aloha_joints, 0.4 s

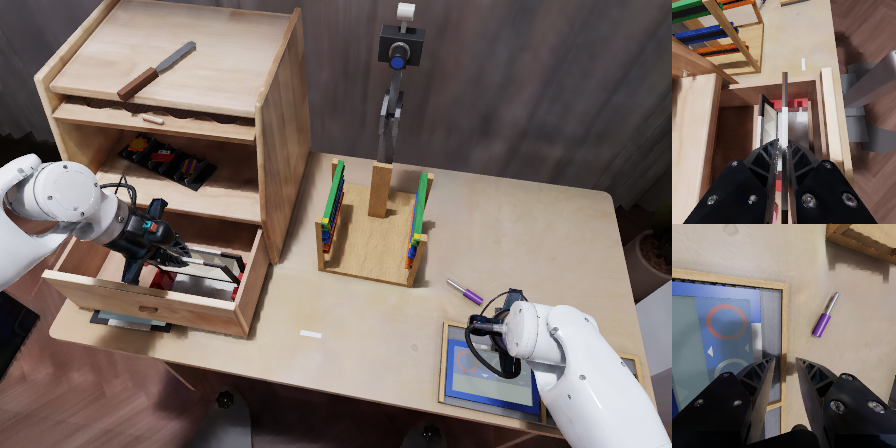R joints -80 -29 65 -104 -28 27 64, 422 -337 56, 34 -1 -94, 94 -3 34, 25. L joints 40 -18 -36 -100 -12 15 -71, 416 260 178, 15 -39 -91, -98 4 -18, 6. Camera 84 -72 861, 55 9 -83, 15 -99 0
[0.698, -0.312, -0.626, -1.741, -0.206, 0.259, -1.246, 0.07, -1.399, -0.503, 1.130, -1.823, -0.493, 0.472, 1.110, 0.29]

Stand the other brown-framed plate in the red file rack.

[0.719, -0.316, -0.614, -1.730, -0.200, 0.246, -1.220, 0.00, -1.399, -0.503, 1.130, -1.823, -0.493, 0.472, 1.110, 0.28]
